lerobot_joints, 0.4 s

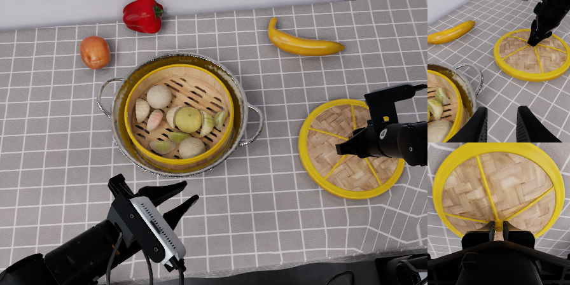R joints 6 79 -30 0 23 2, 264 -268 55, 36 5 -93, -14 99 0, 13. L joints -56 38 -25 0 14 0, 143 77 244, 49 -76 -42, -84 -54 -2, 19. Camera 20 48 800, 34 -3 -94, -10 -99 0
{"right_j1.pos": 5.6, "right_j2.pos": 78.5, "right_j3.pos": -29.5, "right_j4.pos": 0.3, "right_j5.pos": 23.1, "right_j6.pos": 1.8, "right_grip.pos": 13, "left_j1.pos": -55.9, "left_j2.pos": 37.7, "left_j3.pos": -24.8, "left_j4.pos": 0.1, "left_j5.pos": 13.7, "left_j6.pos": 0.4, "left_grip.pos": 19}

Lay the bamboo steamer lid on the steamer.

{"right_j1.pos": 10.0, "right_j2.pos": 71.0, "right_j3.pos": -42.5, "right_j4.pos": -1.0, "right_j5.pos": 43.7, "right_j6.pos": 5.2, "right_grip.pos": 0, "left_j1.pos": -55.9, "left_j2.pos": 37.7, "left_j3.pos": -24.8, "left_j4.pos": 0.1, "left_j5.pos": 13.7, "left_j6.pos": 0.4, "left_grip.pos": 18}
